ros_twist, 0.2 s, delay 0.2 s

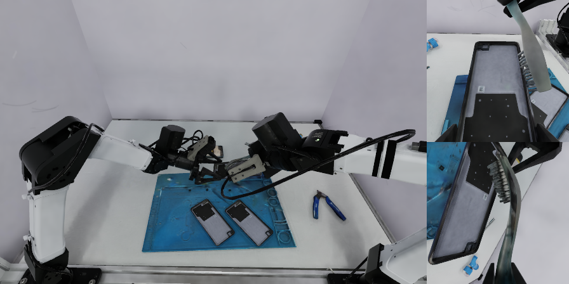R 290 -115 212, 71 26 -65, 50 47 73, 15. L 306 -9 128, -3 -95 -30, -100 3 3, 74. Camera -168 5 656, 76 1 -65, 2 -100 1

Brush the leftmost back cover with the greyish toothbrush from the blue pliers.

right_twist: {linear: {x: -0.002, y: 0.007, z: -0.002}, angular: {x: 0.02, y: 0.00, z: 0.00}}
right_gripper: {position: 0.000}
left_twist: {linear: {x: -0.002, y: 0.000, z: -0.001}, angular: {x: 0.00, y: 0.02, z: 0.00}}
left_gripper: {position: 0.062}
